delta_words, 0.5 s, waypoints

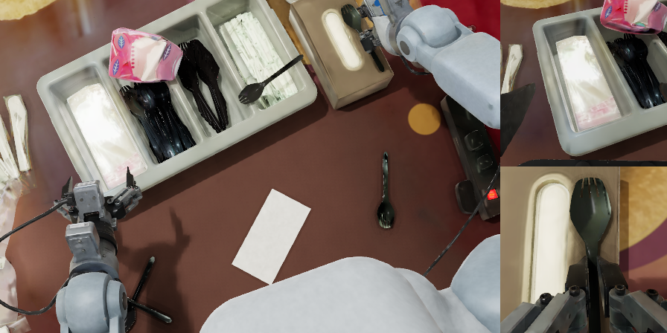R 235 1361 568, -21 90 37, 87 0 49, 9. L -270 1223 248, -12 59 80, 99 -2 17, 101. Camera 1449, 0 98 21, 100 0 0

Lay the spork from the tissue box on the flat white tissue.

R right 1 down 1 near 1 tipaway 0 close 9
